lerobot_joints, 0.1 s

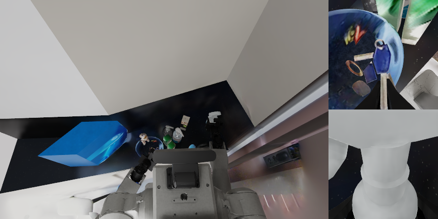R joints 18 -6 -5 107 -8 -17 -2, 541 -307 103, 95 -9 -31, -9 -100 0, 64. L joints -39 32 -15 -137 4 47 6, 287 127 119, 58 -35 -74, -59 -81 -8, 8. Camera 46 57 1301, 44 -1 -90, -3 -100 0
{"right_j1.pos": 18.0, "right_j2.pos": -6.1, "right_j3.pos": -5.4, "right_j4.pos": 107.0, "right_j5.pos": -7.9, "right_j6.pos": -17.3, "right_j7.pos": -2.3, "right_grip.pos": 71, "left_j1.pos": -39.3, "left_j2.pos": 31.7, "left_j3.pos": -14.8, "left_j4.pos": -137.1, "left_j5.pos": 3.9, "left_j6.pos": 46.8, "left_j7.pos": 5.9, "left_grip.pos": 9}

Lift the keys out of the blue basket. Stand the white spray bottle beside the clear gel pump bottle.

{"right_j1.pos": 18.4, "right_j2.pos": -6.3, "right_j3.pos": -5.4, "right_j4.pos": 107.0, "right_j5.pos": -8.1, "right_j6.pos": -16.7, "right_j7.pos": -1.7, "right_grip.pos": 26, "left_j1.pos": -39.4, "left_j2.pos": 31.7, "left_j3.pos": -14.9, "left_j4.pos": -137.2, "left_j5.pos": 3.8, "left_j6.pos": 46.7, "left_j7.pos": 5.7, "left_grip.pos": 0}
